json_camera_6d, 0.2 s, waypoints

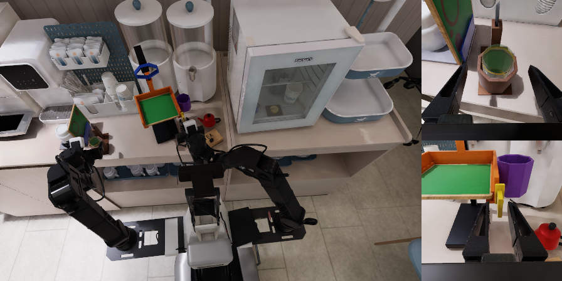R -107 -78 900, -38 -78 49, 92 -33 20, 23. L -510 20 956, -21 -58 79, 97 -21 11, 74. Camera 917, -2 -52 -86
{"right": {"position": [-0.107, -0.078, 0.900], "rotation": [-0.005, -0.533, -0.846, 0.924, -0.325, 0.199], "gripper": 0.023}, "left": {"position": [-0.510, 0.020, 0.956], "rotation": [-0.103, -0.788, -0.607, 0.972, -0.210, 0.107], "gripper": 0.074}}

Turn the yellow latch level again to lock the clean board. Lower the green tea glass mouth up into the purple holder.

{"right": {"position": [-0.111, -0.088, 0.910], "rotation": [-0.019, -0.540, -0.841, 0.928, -0.323, 0.187], "gripper": 0.000}, "left": {"position": [-0.517, 0.004, 0.988], "rotation": [-0.098, -0.787, -0.610, 0.972, -0.207, 0.111], "gripper": 0.034}}
